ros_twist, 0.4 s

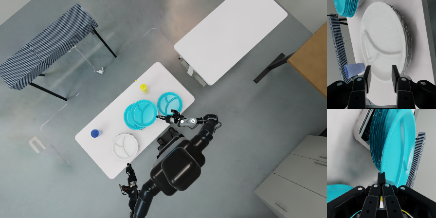R 333 -118 143, 69 46 -56, 46 31 83, 2. L 182 371 141, 78 -24 -58, -55 17 -82, 35. Camera 261 -131 1461, 7 -6 -100, -68 -74 0

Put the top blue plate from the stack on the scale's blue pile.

right_twist: {linear: {x: 0.066, y: 0.120, z: -0.063}, angular: {x: -0.06, y: 0.10, z: 0.16}}
right_gripper: {position: 0.000}
left_twist: {linear: {x: 0.000, y: 0.000, z: 0.000}, angular: {x: 0.00, y: 0.00, z: 0.00}}
left_gripper: {position: 0.036}
